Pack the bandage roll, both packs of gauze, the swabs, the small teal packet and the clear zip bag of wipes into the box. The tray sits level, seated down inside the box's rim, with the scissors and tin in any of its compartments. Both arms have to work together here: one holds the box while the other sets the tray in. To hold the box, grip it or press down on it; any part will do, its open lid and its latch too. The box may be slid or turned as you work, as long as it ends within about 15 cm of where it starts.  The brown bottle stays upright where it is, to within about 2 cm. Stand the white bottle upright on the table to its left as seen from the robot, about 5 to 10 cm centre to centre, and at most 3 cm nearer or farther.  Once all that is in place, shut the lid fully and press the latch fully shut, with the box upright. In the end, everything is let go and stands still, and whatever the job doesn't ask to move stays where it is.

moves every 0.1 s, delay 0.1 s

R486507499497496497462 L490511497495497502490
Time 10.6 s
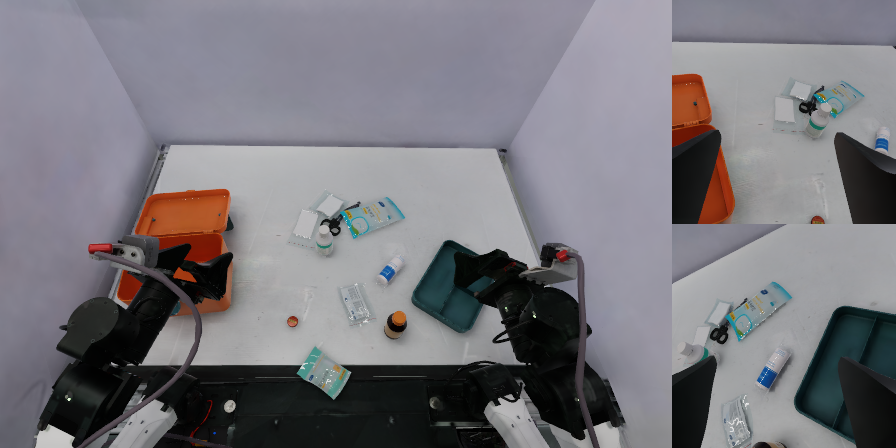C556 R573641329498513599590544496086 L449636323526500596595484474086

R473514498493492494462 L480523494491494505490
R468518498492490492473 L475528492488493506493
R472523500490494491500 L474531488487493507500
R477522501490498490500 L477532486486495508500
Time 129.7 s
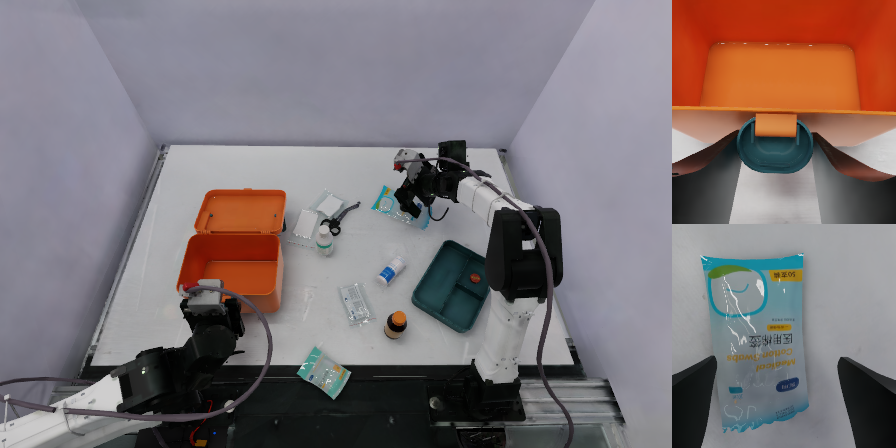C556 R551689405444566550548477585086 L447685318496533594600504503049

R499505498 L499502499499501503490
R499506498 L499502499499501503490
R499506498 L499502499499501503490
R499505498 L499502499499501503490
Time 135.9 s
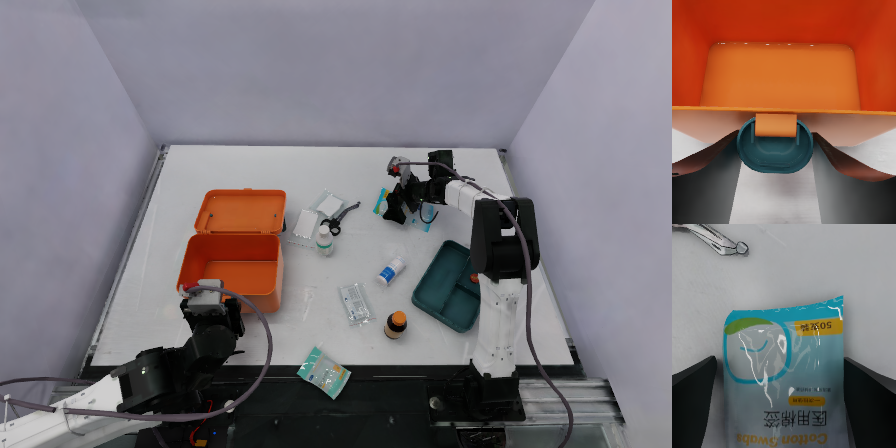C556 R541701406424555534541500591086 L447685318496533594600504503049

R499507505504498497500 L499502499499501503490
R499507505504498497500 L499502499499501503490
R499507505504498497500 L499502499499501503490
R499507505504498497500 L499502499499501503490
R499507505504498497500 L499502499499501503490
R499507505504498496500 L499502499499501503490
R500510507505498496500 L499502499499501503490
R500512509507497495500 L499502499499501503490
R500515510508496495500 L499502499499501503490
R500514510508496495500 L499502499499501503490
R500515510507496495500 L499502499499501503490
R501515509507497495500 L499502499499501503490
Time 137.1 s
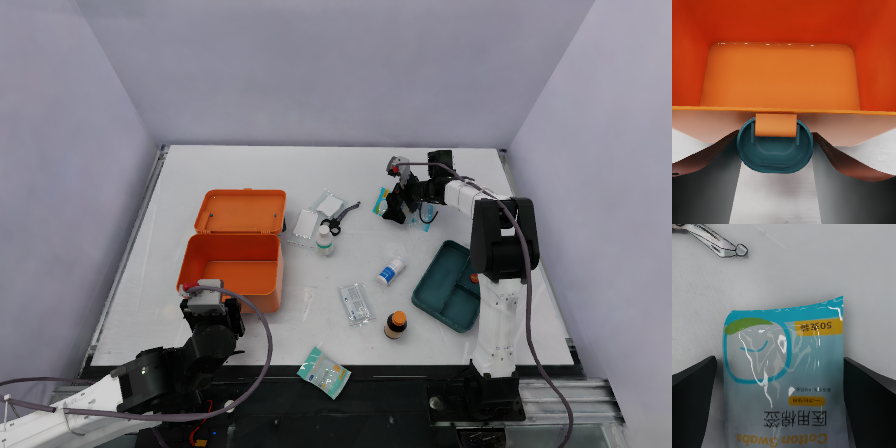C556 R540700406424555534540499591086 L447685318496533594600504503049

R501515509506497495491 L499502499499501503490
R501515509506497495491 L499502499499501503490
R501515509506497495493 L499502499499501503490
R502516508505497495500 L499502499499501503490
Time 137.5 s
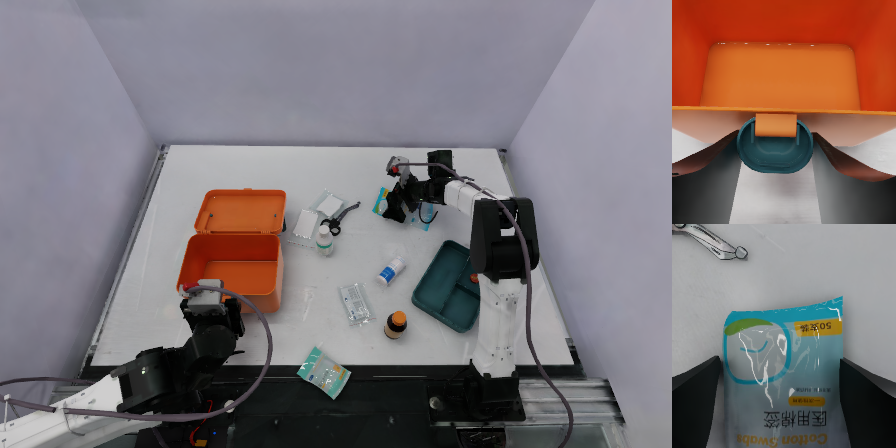C556 R540700407424554535540498592080 L447685318496534594600504503049

R502516507505497495500 L499502499499501503490
R502516507505497495500 L499502499499501503490
R502516507505497495500 L499502499499501503490
R502516507505497495500 L499502499499501503490
R502516507505497495500 L499502499499501503490
R502516507505497495500 L499502499499501503490
R502516507505497495500 L499502499499501503490
R502516507505497495500 L499502499499501503490
R501516507505497495500 L499502499499501503490
R502516507505497495500 L499502499499501503490
R502516507505497495492 L499502499499501503490
R501516507505497495492 L499502499499501503490
R502516507505497495493 L499502499499501503490
R502517506504497495500 L499502499499501503490
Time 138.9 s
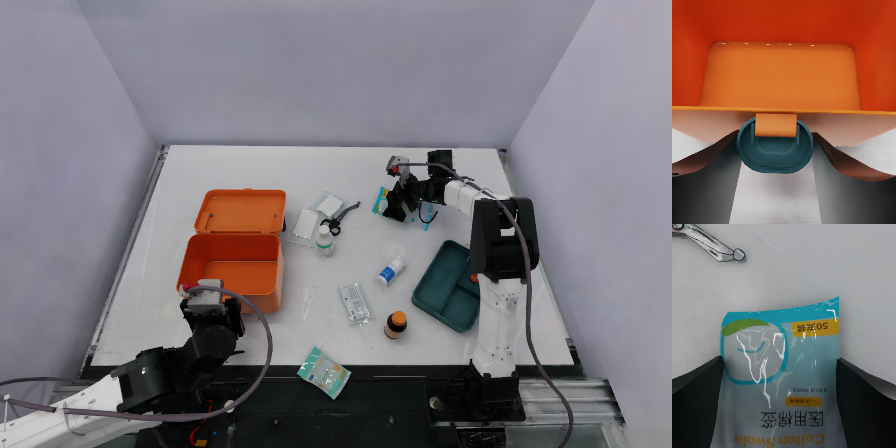C556 R540700407424554535540497592075 L447685318496534594600504503049

R502517506504497495500 L499502499499501503490
R502517506504497495500 L499502499499501503490
R502517506504498495506 L499502499499501503490
R502517506504497495500 L499502499499501503490
R502517506504498495500 L499502499499501503490
R502517506504497495500 L499502499499501503490
R502517506504497495500 L499502499499501503490
R502517506504497495500 L499502499499501503490
R502517506504497495500 L499502499499501503490
R502517506504498495500 L499502499499501503490
R502513504502498497500 L499502499499501503490
R501509502500498498500 L499502499499501503490
R501504501498497499500 L499502499499501503490
R502501499496498501500 L499502499499501503490
R502498500496498501500 L499502499499501503490
R501496502 L499502499499501503490
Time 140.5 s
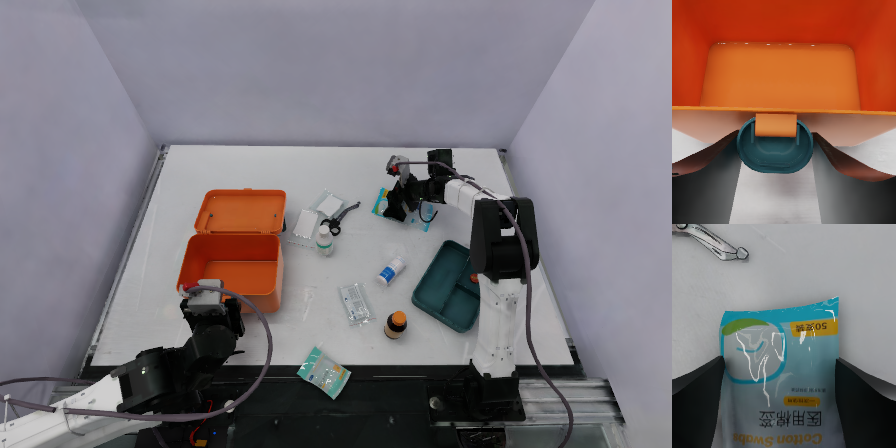C556 R540700406424555534540499592074 L447685318496534594600504503049

R500492504 L499502499499501503490
R500489506502497501500 L499502499499501503490
R500486509503497501500 L499502499499501503490
R499483511505497501500 L499502499499501503490
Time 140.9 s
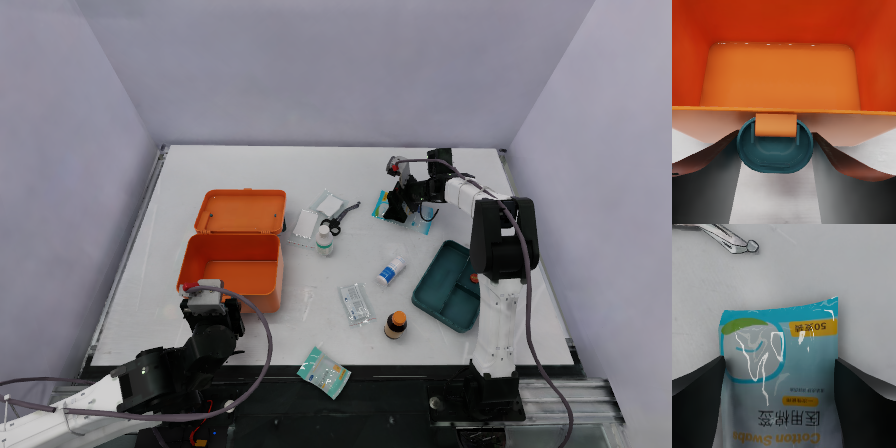C556 R540700404424557531540504592073 L447685318496534594600504503049

R499480513506497501507 L499502499499501503490
R499478514507497501500 L499502499499501503490
R500475516508497501500 L499502499499501503490
R500474516509497501507 L499502499499501503490
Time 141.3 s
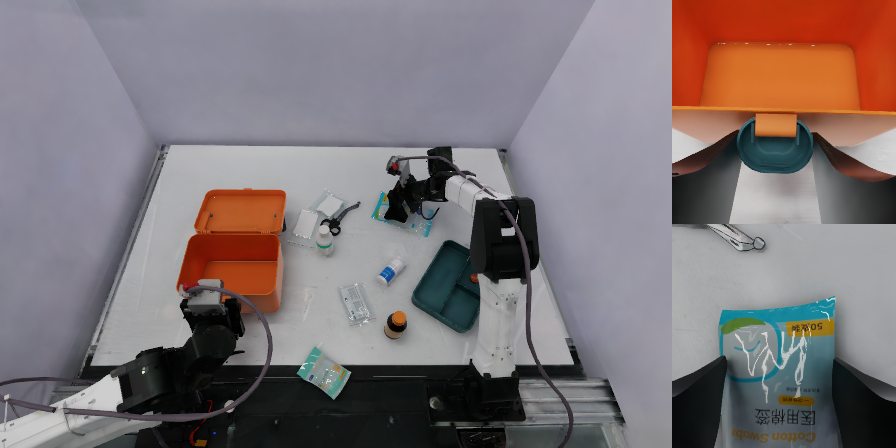C556 R540699403424558529540507591070 L447685318496534594600504503049

R500474517509497502500 L499502499499501503490
R499474517510497502500 L499502499499501503490
R499474518510497502507 L499502499499501503490
R499475518510497502500 L499502499499501503490
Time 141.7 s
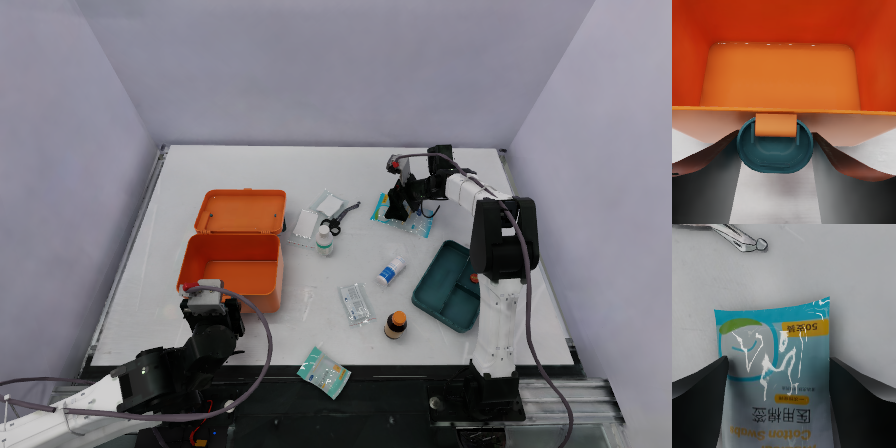C556 R540698403424559528540508591068 L447685318496534594600504503049

R499475518511497502500 L499502499499501503490
R499476518511497502507 L499502499499501503490
R500500500500500500500 L499502499499501503490
L499502499499501503490
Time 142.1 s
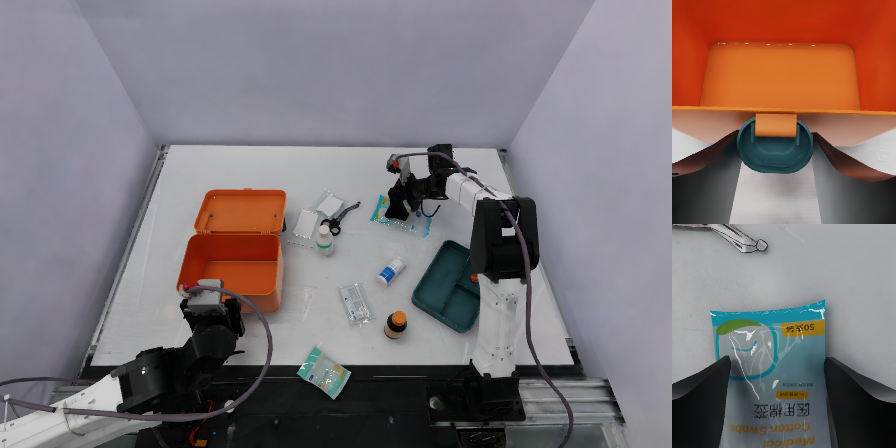C556 R540698403424559528540508591064 L447685318496534594600504503049

R500500500500500500507 L499502499499501503490
L499502499499501503490
R500498502 L499502499499501503490
R500498502501500501507 L499502499499501503490
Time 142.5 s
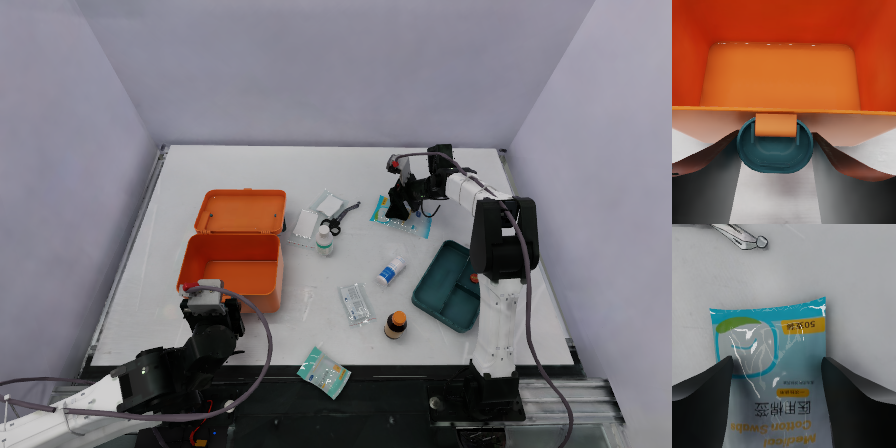C556 R541698403425560528540509591061 L447685318496534594600504503049

R500498502 L499502499499501503490
R499498502 L499502499499501503490
R499498502501499501507 L499502499499501503490
R499498502 L499502499499501503490
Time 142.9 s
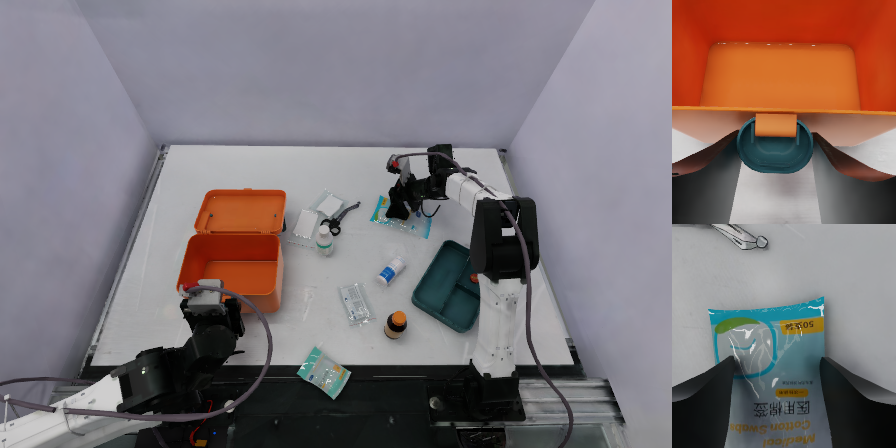C556 R541698403425560528540509591058 L447685318496534594600504503049

R499498502 L499502499499501503490
R499498502501499501507 L499502499499501503490
R499498502 L499502499499501503490
R500495501501498501531 L499502499499501503490
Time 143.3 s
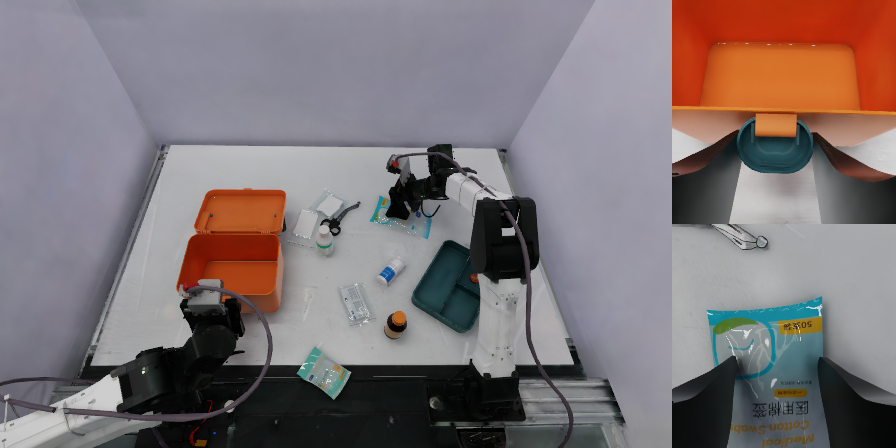C556 R541698403425560528540509591055 L447685318496534594600504503049

R500491501500497502532 L499502499499501503490
R503492500498493506523 L499502499499501503490
R506494500496489508500 L499502499499501503490
R507504498494490508500 L499502499499501503490
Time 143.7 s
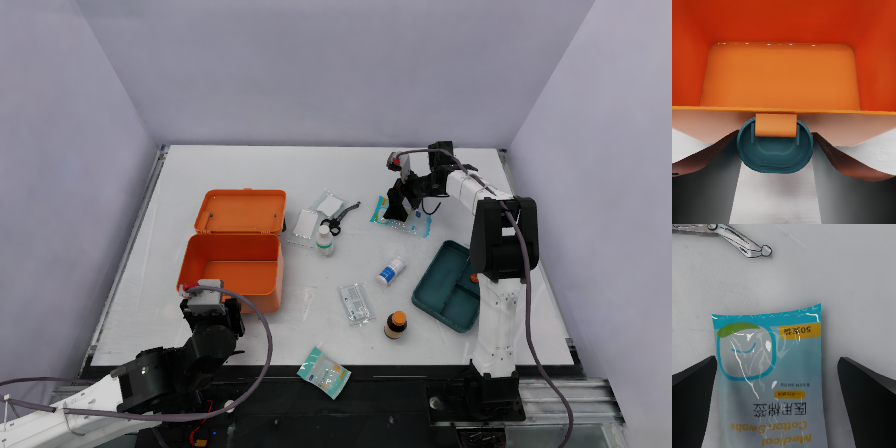C556 R540695404422557525537509592086 L447685318496534594600504503049

R506514493492493506500 L499502499499501503490
R502516488492496504500 L499502499499501503490
R498511490494497503500 L499502499499501503490
R498504495497497502500 L499502499499501503490
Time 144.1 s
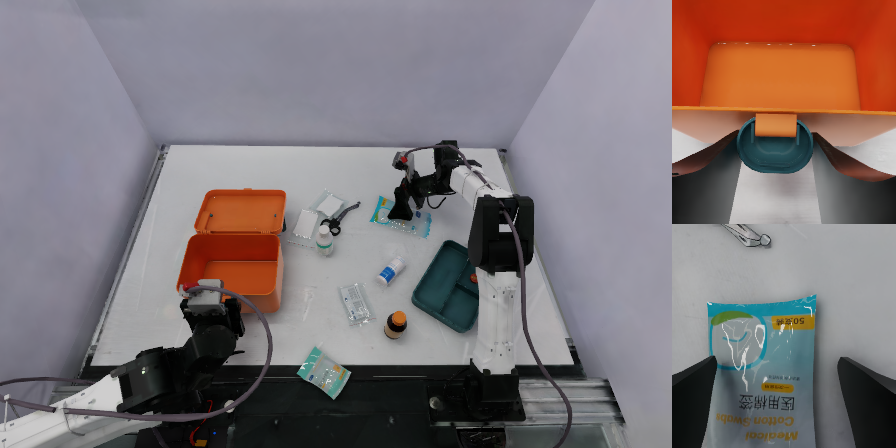C556 R543698404418555518532516593086 L447685318496534594600504503049

R498502498 L499502499499501503490
R498502496 L499502499499501503490
R497502492 L499502499499501503490
R496502489 L499502499499501503490
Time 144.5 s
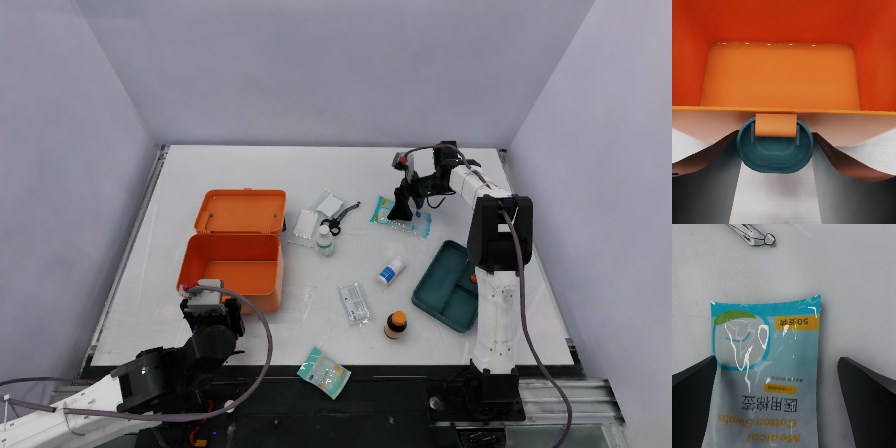C556 R542698404418555517531517594086 L447685318496534594600504503049

R495503487 L499502499499501503490
R495499489 L499502499499501503490
R496501488504500499500 L499502499499501503490
R497503487508500497500 L499502499499501503490
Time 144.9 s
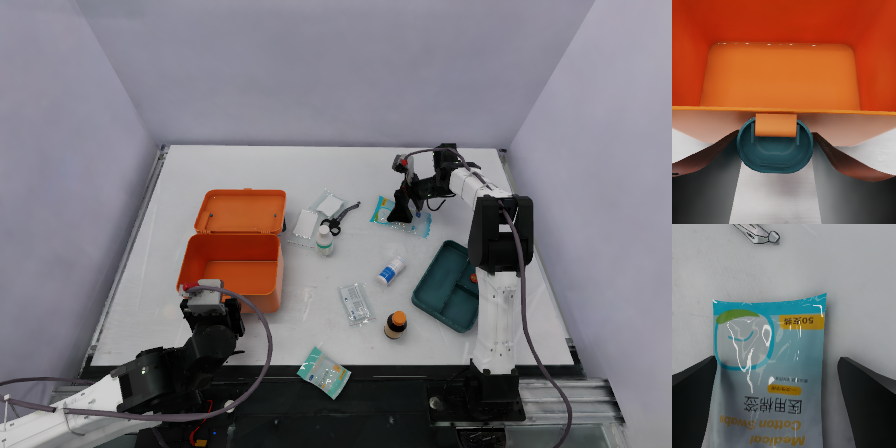C556 R542699403417554517530516594086 L447685318496534594600504503049

R497505487511500495500 L499502499499501503490
R497506492512500493500 L499502499499501503490
R497505498510501493500 L499502499499501503490
R498503500506501494500 L499502499499501503490
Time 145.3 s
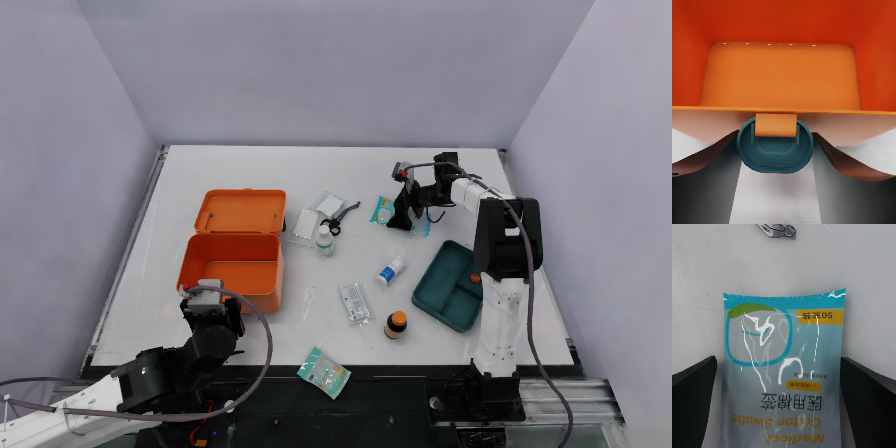C556 R542700399418553522530507595086 L447685318496534594600504503049

R499502501503501495500 L499502499499501503490
R501502500502501496500 L499502499499501503490
R501502500501501496500 L499502499499501503490
R501502500501501496500 L499502499499501503490
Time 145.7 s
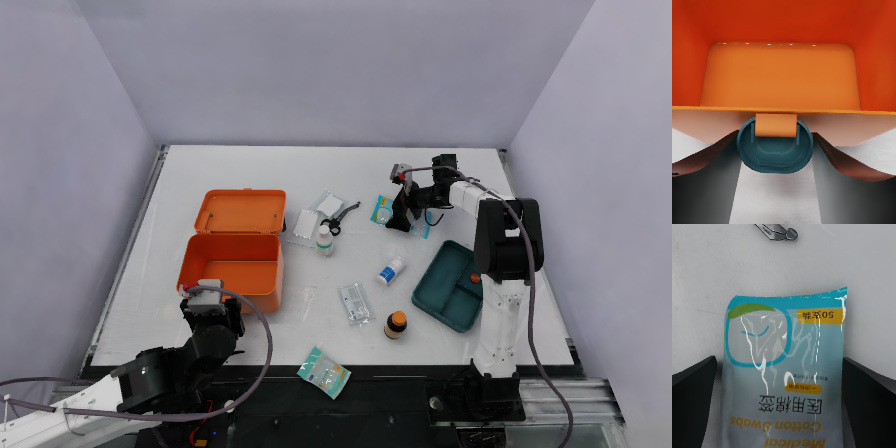C556 R541701398418553523529504595086 L447685318496534594600504503049

R502502500501501496500 L499502499499501503490
R502502499501501497500 L499502499499501503490
R502502499 L499502499499501503490
R502502499 L499502499499501503490
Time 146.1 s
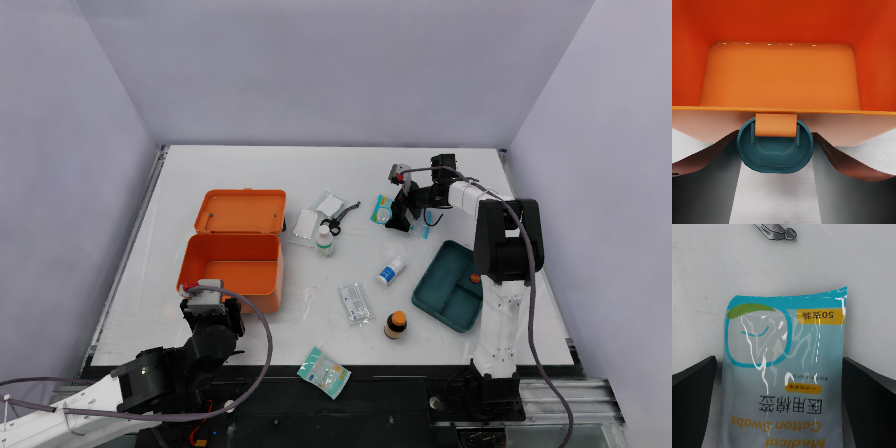C556 R541701398420554524530502595086 L447685318496534594600504503049

R502502499 L499502499499501503490
R502503499 L499502499499501503490
R502502499 L499502499499501503490
R502502499 L499502499499501503490
R501502499 L499502499499501503490
R501502499 L499502499499501503490
R501502499 L499502499499501503490
R501502499 L499502499499501503490
R501502499 L499502499499501503490
R501502499 L499502499499501503490
R501502499 L499502499499501503490
R500502499 L499502499499501503490
R500502499 L499502499499501503490
R500502499 L499502499499501503490
R500502499 L499502499499501503490
R500502499 L499502499499501503490
R500502499 L499502499499501503490
R500502499499500500495 L499502499499501503490
R500502499499500500495 L499502499499501503490
R500501499499500500495 L499502499499501503490
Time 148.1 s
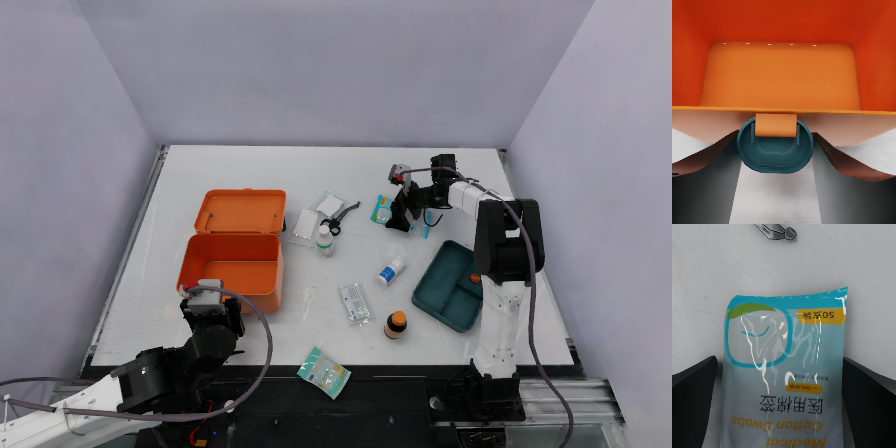C556 R541701398420555524530502595084 L447685318496534594600504503049

R500501500500500500495 L499502499499501503490
R500501500500500500495 L499502499499501503490
R500501500500500500495 L499502499499501503490
R500501499500500500495 L499502499499501503490
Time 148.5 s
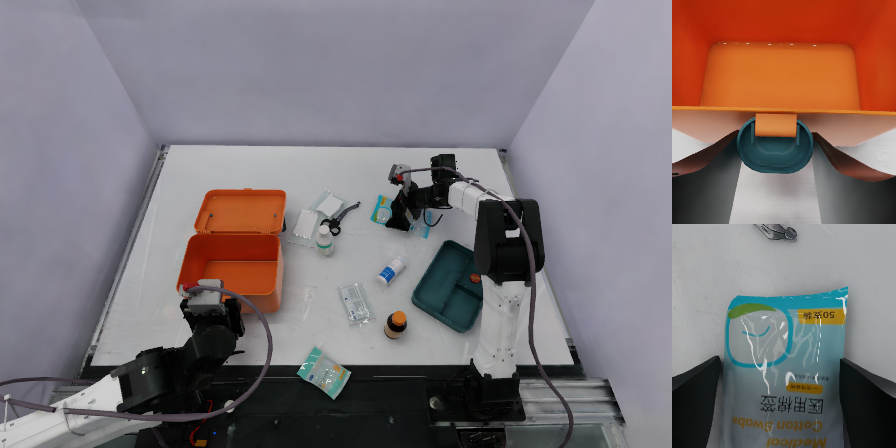C556 R541701398420555524530502595079 L447685318496534594600504503049

R500501499500500499495 L499502499499501503490
R500502499499500499495 L499502499499501503490
R500502499499500500508 L499502499499501503490
R501502498 L499502499499501503490
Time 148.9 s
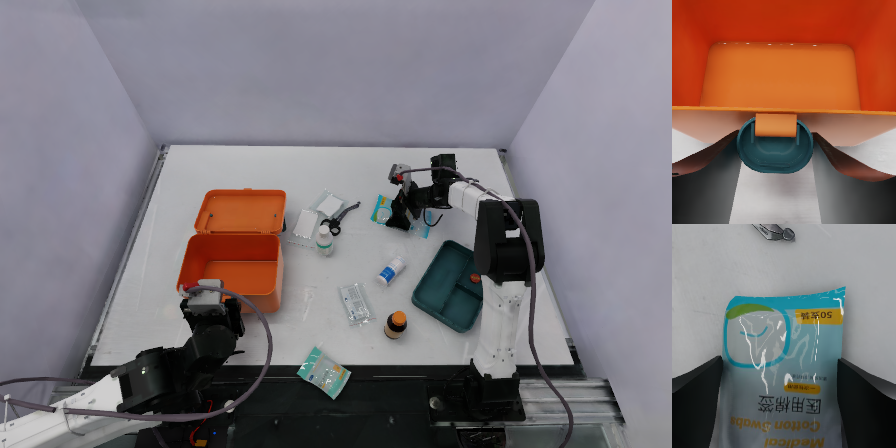C556 R541700399420555525530501595076 L447685318496534594600504503049

R500502498 L499502499499501503490
R499499499505500497500 L499502499499501503490
R498497499512500495500 L499502499499501503490
R499495499515500494500 L499502499499501503490
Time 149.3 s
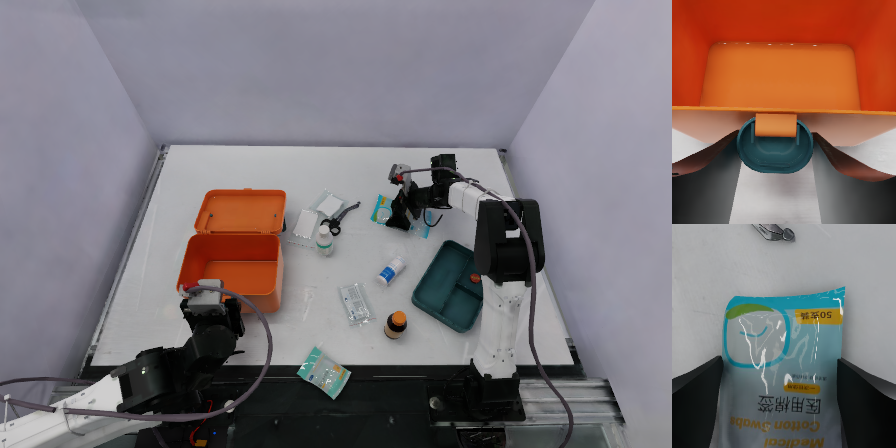C556 R541700398420554526531499595076 L447685318496534594600504503049

R498495500516500493500 L499502499499501503490
R498495502517499493500 L499502499499501503490
R497495501518499492500 L499502499499501503490
R497494501521499491500 L499502499499501503490
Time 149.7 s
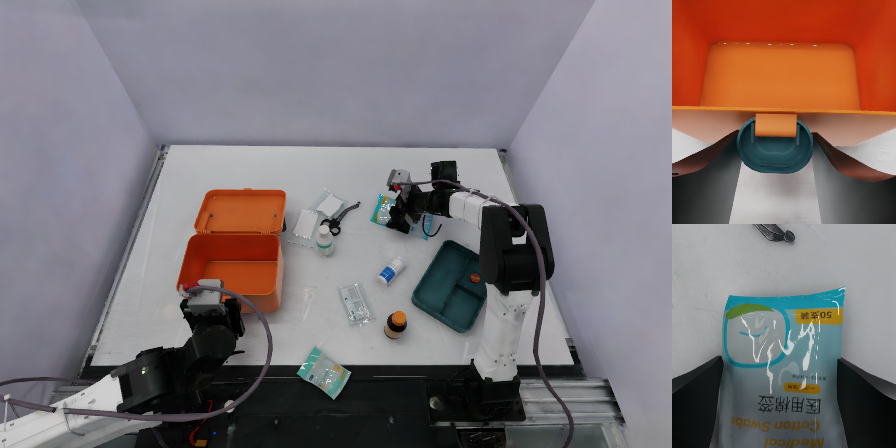C556 R541699396423554534532485594076 L447685318496534594600504503049

R497494501522499491500 L499502499499501503490
R497494500524499490500 L499502499499501503490
R497494500525499489500 L499502499499501503490
R497495500524499490500 L499502499
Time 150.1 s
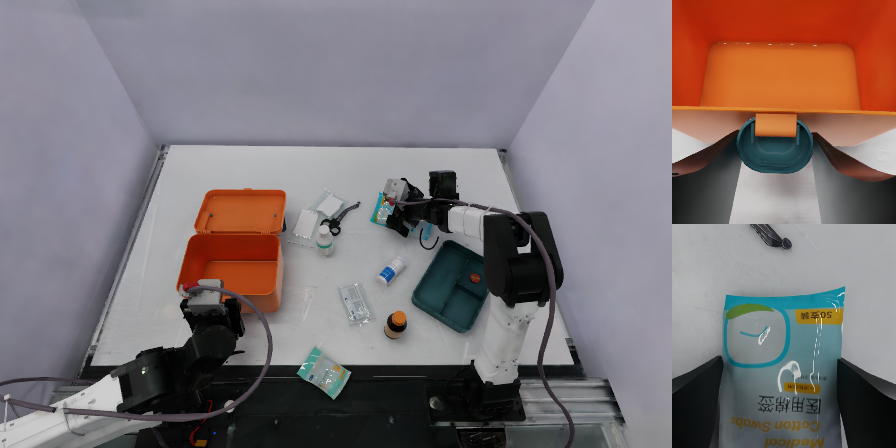C556 R540697394428551547529461587076 L447685318496534594600504503049

R497496501521499490500 L499502499499501503490
R498498502514499493500 L499502499499501503490
R499499503509499495500 L499502499499501503490
R500501503505499497500 L499502499499501503490
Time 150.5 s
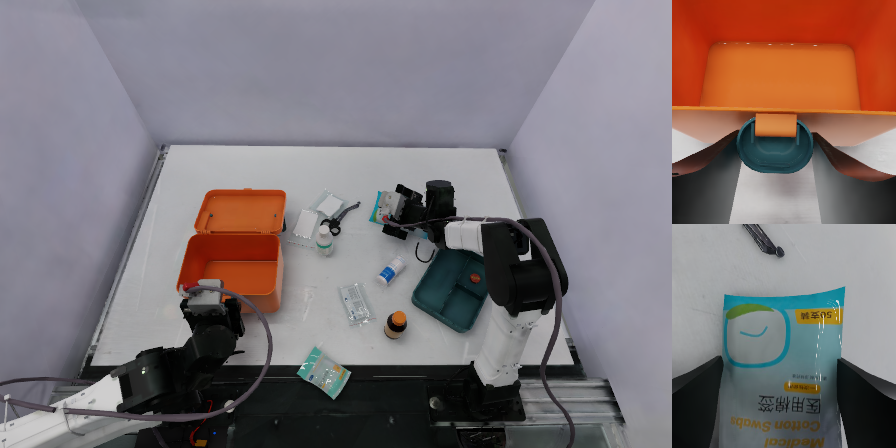C556 R539696393431547554526447580076 L447685318496534594600504503049

R501502502503499498500 L499502499499501503490
R500502501 L499502499499501503490
R500502501 L499502499499501503490
R500503500 L499502499499501503490
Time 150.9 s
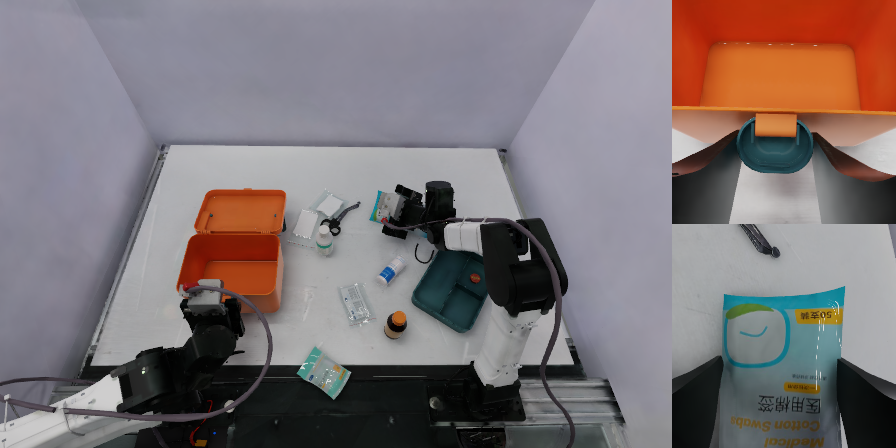C556 R539696393431547555525444579076 L447685318496534594600504503049

R500503500 L499502499499501503490
R499503500 L499502499499501503490
R500503500 L499502499499501503490
R499503500 L499502499499501503490
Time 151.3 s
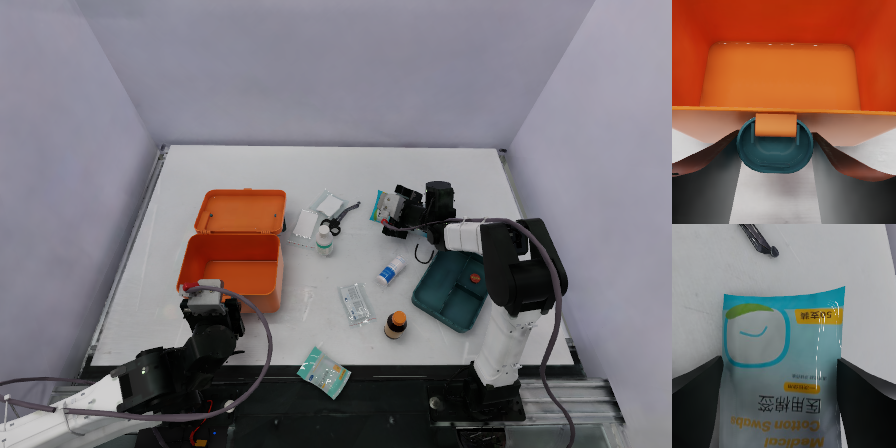C556 R539696394431547556524443578076 L447685318496534594600504503049

R499503499 L499502499499501503490
R499503499 L499502499499501503490
R500503499 L499502499499501503490
R500503499 L499502499499501503490
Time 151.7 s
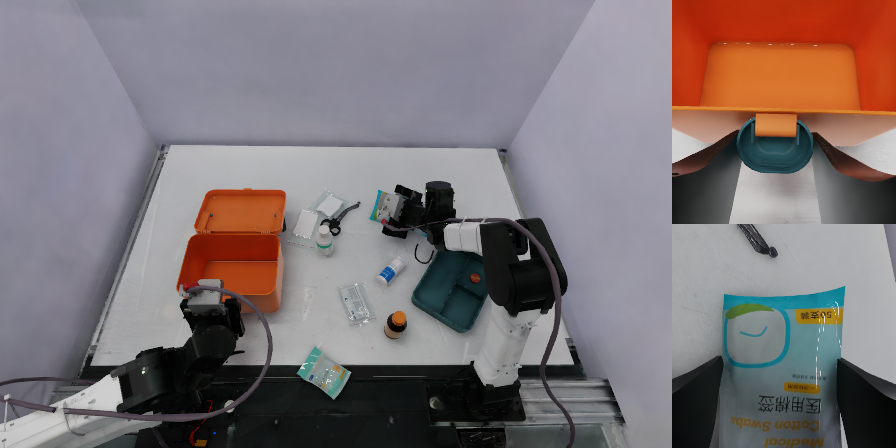C556 R539696394431546556524442578076 L447685318496534594600504503049

R500502499498500500505 L499502499499501503490
R500501499 L499502499499501503490
R500500499497500501500 L499502499499501503490
R500500499496500501500 L499502499499501503490
R500499499496500501500 L499502499499501503490
R499498500496500501500 L499502499499501503490
R499497500495500501500 L499502499499501503490
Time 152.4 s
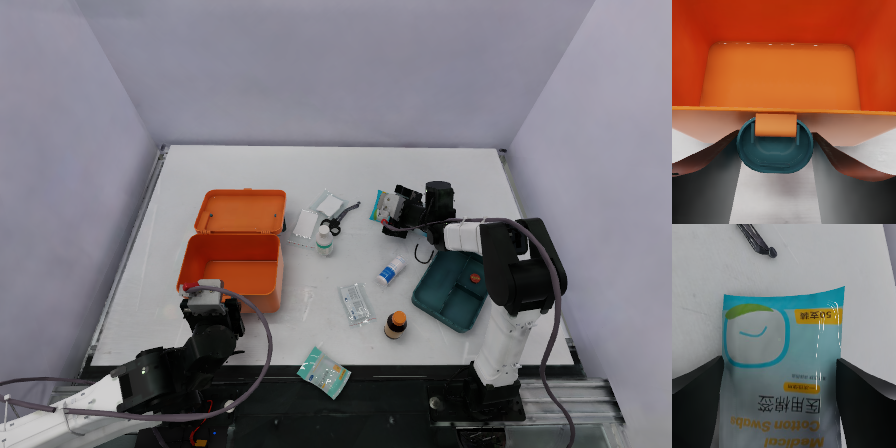C556 R539696394431546556524442578075 L447685318496534594600504503049

R499496500495500501500 L499502499
R499496500495500501500 L499502499499501503490
R499495500495500502505 L499502499499501503490
R499494500495500502500 L499502499499501503490
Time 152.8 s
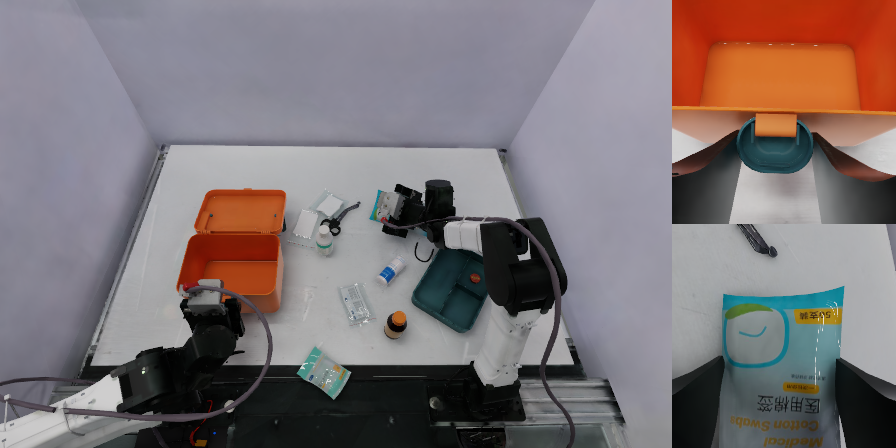C556 R539696394432548555524443579074 L447685318496534594600504503049

R499494500496500502500 L499502499499501503490
R498493500495500502500 L499502499499501503490
R498492500495500503500 L499502499499501503490
R498491500495500503500 L499502499499501503490
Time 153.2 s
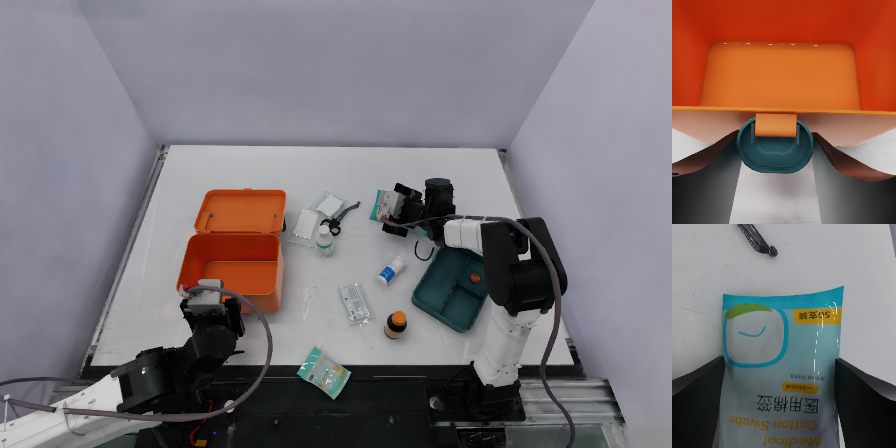C556 R539696394432549554524445580073 L447685318496534594600504503049

R498491500495500504505 L499502499499501503490
R498490500494500504500 L499502499499501503490
R498489500494500504500 L499502499499501503490
R498488500494500505500 L499502499499501503490
